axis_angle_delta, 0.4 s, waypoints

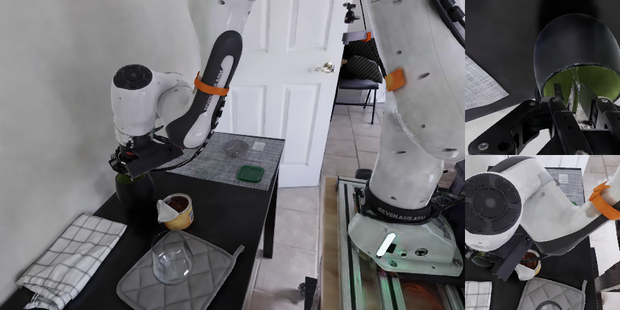R 657 10 118, 40 -23 -89, 50 86 0, 22. Camera 184 503 559, 28 -79 -54, -95 -31 -4

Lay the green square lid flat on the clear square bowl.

position: -4.8 -1.5 4.0; rotation: 0.16 0.65 0.74 5.1; gripper: 3.6
